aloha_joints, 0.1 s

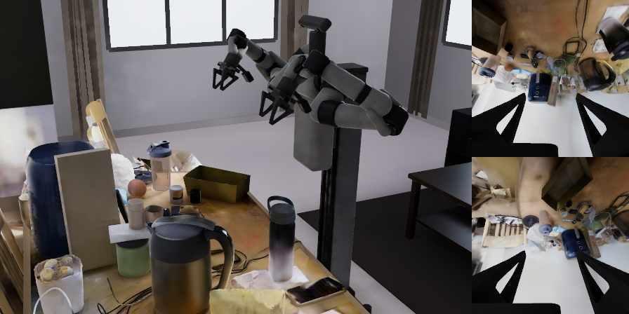R joints 50 83 113 -136 27 -63 -89, 281 -229 394, 53 12 -84, 0 99 14, 89. L joints 51 84 116 -136 26 -68 -92, 276 236 395, 55 -4 -83, 6 100 -1, 89. Camera 913 1703 845, -32 -88 -34, -94 34 0
[0.897, 1.471, 2.022, -2.374, 0.458, -1.184, -1.598, 0.99, 0.875, 1.449, 1.965, -2.375, 0.473, -1.097, -1.558, 0.99]

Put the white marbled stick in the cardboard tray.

[0.897, 1.471, 2.022, -2.374, 0.458, -1.184, -1.598, 0.99, 0.825, 1.417, 1.868, -2.364, 0.462, -1.004, -1.520, 0.99]
